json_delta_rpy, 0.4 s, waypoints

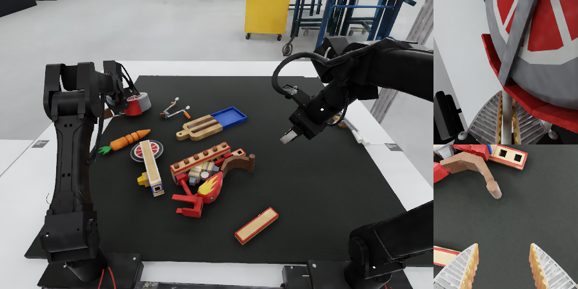R 270 -163 202, 30 37 -88, 79 -61 1, 39. L 623 463 63, 60 44 -66, -42 -54 -73, 6. Camera -195 -3 566, 75 4 -66, 4 -100 -1

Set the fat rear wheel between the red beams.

{"right": {"position": {"x": -0.2, "y": -0.2, "z": -0.2}, "rotation": {"roll": 0.0, "pitch": -0.2, "yaw": 0.2}, "grip": 0.42}, "left": {"position": {"x": -3.0, "y": -3.5, "z": 43.6}, "rotation": {"roll": 0.2, "pitch": -3.1, "yaw": -0.1}, "grip": 0.00}}
